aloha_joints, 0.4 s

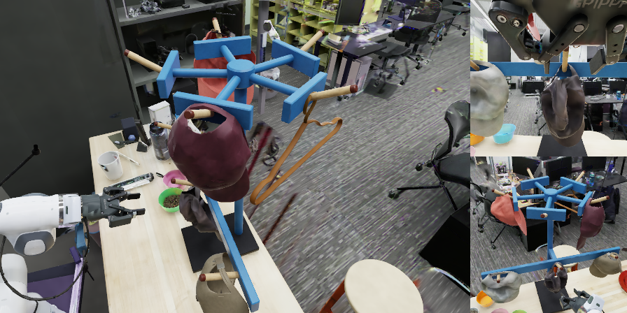R joints 10 -57 -4 -161 0 173 -4, 451 42 348, 91 14 -38, 15 -99 0, 65. Camera 552 -579 1039, 23 71 -67, 95 -31 0
[0.183, -1.003, -0.072, -2.813, -0.004, 3.022, -0.076, 0.74]

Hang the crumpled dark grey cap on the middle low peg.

[0.183, -1.024, -0.072, -2.820, -0.005, 2.998, -0.077, 0.74]
